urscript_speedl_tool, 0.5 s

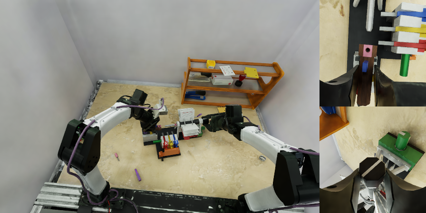R 263 709 460, -20 72 66, 12 69 -72, 38. L -20 712 415, 66 75 6, 22 -12 -97, 23. Camera 819, 1 79 62, 100 -2 0

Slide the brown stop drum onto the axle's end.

speedl(in_tool([0.000, 0.000, 0.000, 0.00, 0.00, 0.00]), a=5) # right
rq_move(187) # right
speedl(in_tool([0.009, 0.002, 0.012, -0.01, -0.01, 0.00]), a=5) # left
rq_move(231) # left
